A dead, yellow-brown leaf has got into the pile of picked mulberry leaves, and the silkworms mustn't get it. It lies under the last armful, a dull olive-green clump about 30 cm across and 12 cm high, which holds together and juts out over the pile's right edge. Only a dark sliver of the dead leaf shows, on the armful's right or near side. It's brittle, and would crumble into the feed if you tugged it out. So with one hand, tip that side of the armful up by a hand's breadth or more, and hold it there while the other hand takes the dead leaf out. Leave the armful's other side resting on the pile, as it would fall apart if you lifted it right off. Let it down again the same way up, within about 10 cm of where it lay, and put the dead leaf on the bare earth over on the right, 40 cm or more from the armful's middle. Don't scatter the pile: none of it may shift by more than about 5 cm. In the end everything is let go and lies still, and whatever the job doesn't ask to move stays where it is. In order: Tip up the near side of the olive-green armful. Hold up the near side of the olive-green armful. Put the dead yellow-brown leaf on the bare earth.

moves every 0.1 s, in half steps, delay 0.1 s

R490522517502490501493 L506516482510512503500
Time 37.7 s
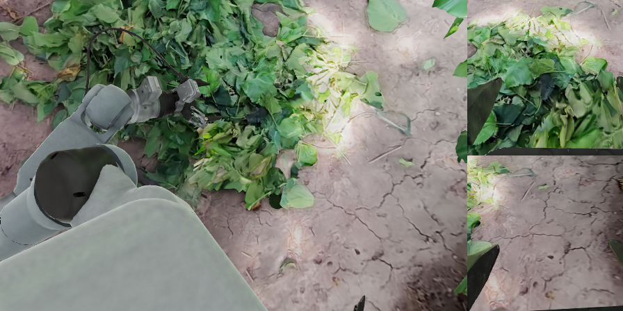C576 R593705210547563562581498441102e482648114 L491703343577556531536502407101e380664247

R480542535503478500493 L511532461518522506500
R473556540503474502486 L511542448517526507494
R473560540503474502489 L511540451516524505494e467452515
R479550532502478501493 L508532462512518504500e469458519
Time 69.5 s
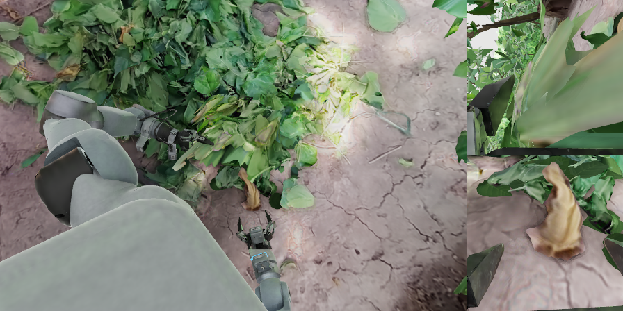C576 R519788271486559579595485528094e534686142 L486760322593503464488597477081e403674316

R505500496e489500495
hold
hold
hold
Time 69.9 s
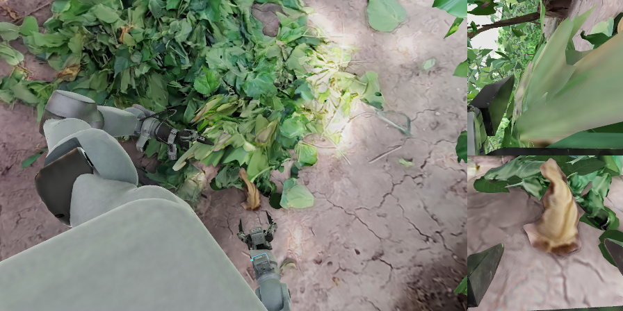C576 R520788270487560579595484528094e532686142 L486760322593503464488597477081e403674316

hold
R498508523490506500500
R493518550483512500500
R487510572483514500494
R490510565483512500494
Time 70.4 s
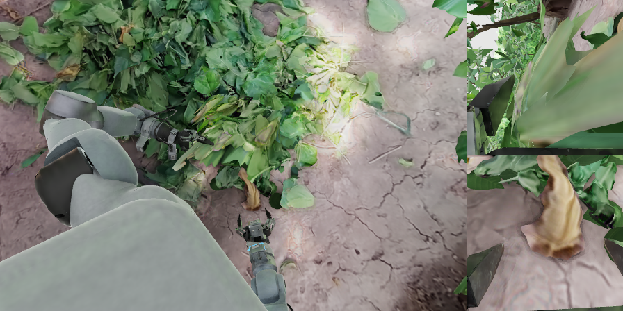C576 R519791275491567574596486524094e530689146 L486760322593503464488597477081e403674316

R494506545488508499494
R494506535496504499500
R496510529497502500500
R496512526
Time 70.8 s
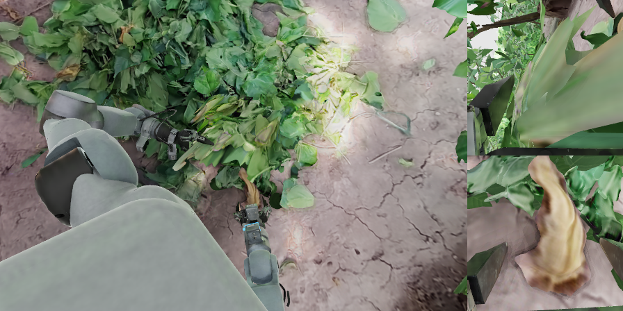C576 R518793285495572569597487520088e526694153 L486760322593503464488597477081e403674316

R498508516
R497510510
R496510512
R495506514
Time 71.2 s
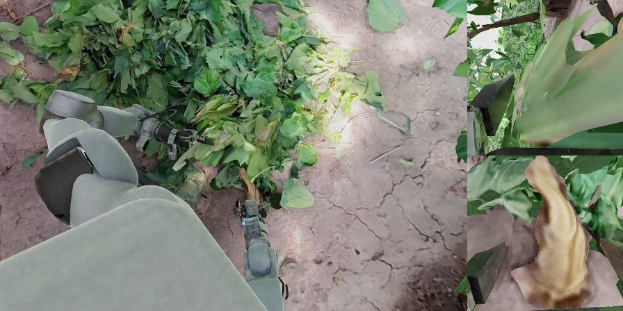C576 R518794288496572569597488519088e525695157 L486760322593503464488597477081e403674316

R495506511
R497508510
R496506512
R496504509
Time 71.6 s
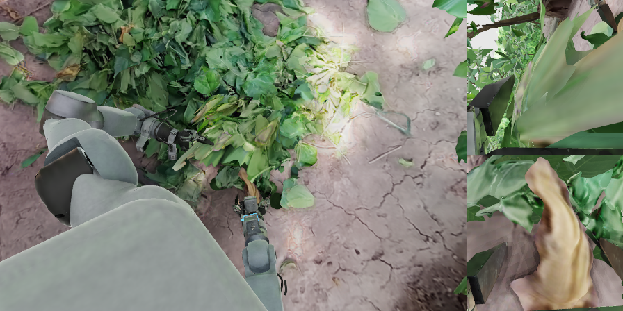C576 R517795291495572569597488519088e525696160 L486760322593503464488597477081e403674316

R498504503
hold
hold
hold
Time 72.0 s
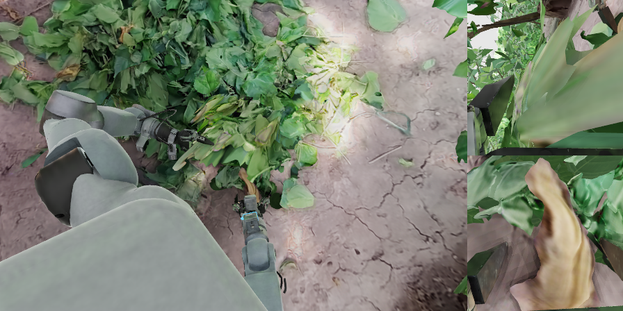C576 R517796292495573569597488520088e525697161 L486760322593503464488597477081e403674316

hold
R500504500
R501508498
R502510497
R502510497
R500500500
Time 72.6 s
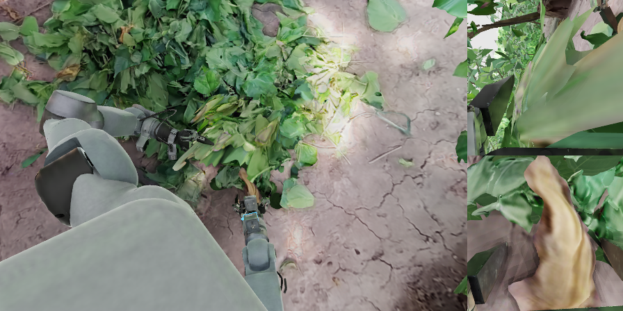C576 R517797291495572569597487520088e525697161 L486760322593503464488597477081e403674316

hold
hold
hold
R500502500500500500494
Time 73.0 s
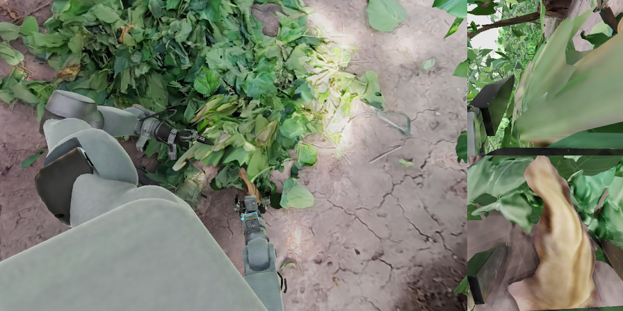C576 R517797291495572569597488520088e525697161 L486760322593503464488597477081e403674316

R500502500500500500494
R500500500500500500488
R502500501500500500488
R503500502501500498488
